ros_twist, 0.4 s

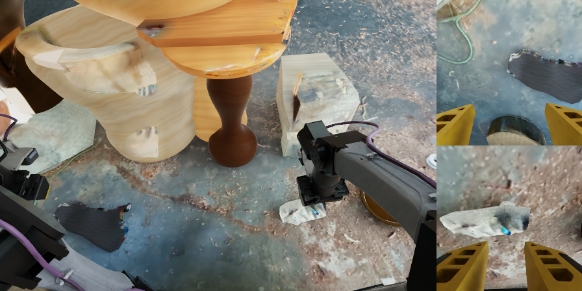R 257 -183 78, 2 -11 -99, 16 -98 11, 34. L 217 547 171, 7 11 -99, 7 -99 -11, 70. Camera -4 13 712, 56 9 -82, 5 -100 -8

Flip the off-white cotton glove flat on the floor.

right_twist: {linear: {x: 0.004, y: 0.001, z: -0.013}, angular: {x: -0.07, y: 0.00, z: -0.06}}
right_gripper: {position: 0.034}
left_twist: {linear: {x: 0.000, y: 0.000, z: 0.000}, angular: {x: 0.00, y: 0.00, z: 0.00}}
left_gripper: {position: 0.070}
